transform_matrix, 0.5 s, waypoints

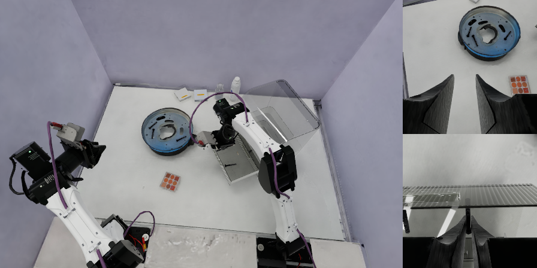R 374 -56 82, -14 30 -94, 90 44 0, 5. L 240 369 287, 91 -29 -30, -30 -95 2, 28. Camera -83 4 943, 52 4 -86, 8 -100 1
right matrix: -0.421 0.896 -0.145 0.374 0.844 0.445 0.299 -0.056 0.332 0.004 -0.943 0.082; gripper: 0.005
left matrix: 0.290 -0.303 0.908 0.240 -0.072 -0.953 -0.295 0.369 0.954 0.020 -0.298 0.287; gripper: 0.028

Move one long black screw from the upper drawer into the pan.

right matrix: -0.465 0.885 -0.006 0.374 0.814 0.430 0.390 -0.056 0.348 0.176 -0.921 0.152; gripper: 0.000
left matrix: 0.296 -0.303 0.906 0.241 -0.076 -0.953 -0.293 0.369 0.952 0.018 -0.305 0.288; gripper: 0.029
